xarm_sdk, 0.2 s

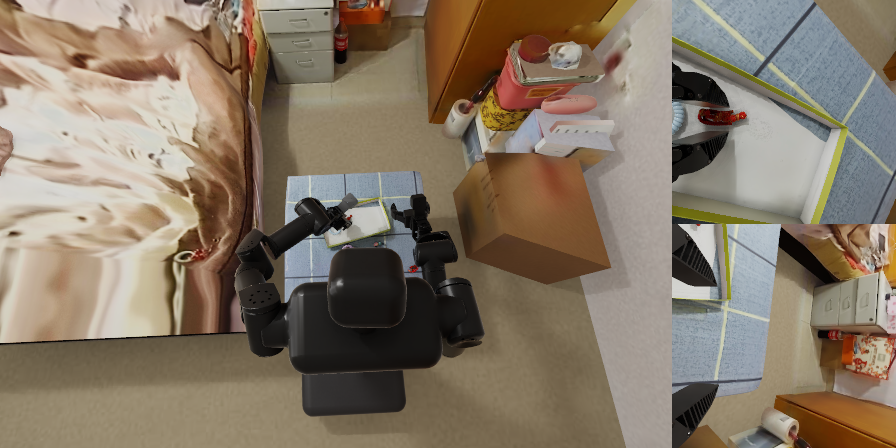R 471 -234 165, 79 10 -60, 14 -99 2, 94. L 452 0 26, 26 -35 -90, -81 -59 0, 27. Camera -38 59 1440, 32 -1 -95, -5 -100 -1
right.set_servo_cartesian([471.3, -233.6, 164.7, 178.3, -53.2, 9.5])
right.set_gripper_position(850)
left.set_servo_cartesian([452.2, 0.3, 26.3, -179.7, -26.2, -53.9])
left.set_gripper_position(243)

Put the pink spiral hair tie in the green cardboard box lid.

left.set_servo_cartesian([451.6, 1.7, 50.4, -179.7, -26.1, -53.8])
left.set_gripper_position(250)
